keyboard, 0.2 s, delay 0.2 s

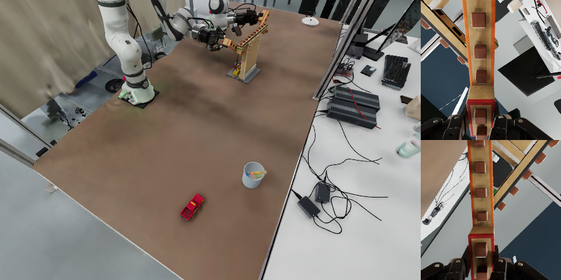R 81 552 1049, 78 -5 -63, 37 -77 52, 32. L 328 555 1377, 91 -22 -34, 37 78 50, 32. Camera 850, -1 82 58, 100 1 0

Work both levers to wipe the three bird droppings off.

R> x32 L> x32
